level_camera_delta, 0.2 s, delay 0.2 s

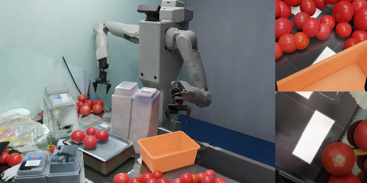R -282 723 1978, -10 93 -34, -98 -3 20, 89. L 216 651 1308, -4 64 -77, -100 0 5, 89. Base. Head 0 54. Camera 913, 0 34 94, 100 0 0

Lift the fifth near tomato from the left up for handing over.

R478535560503506500501 L500500500500500500500 B500500500
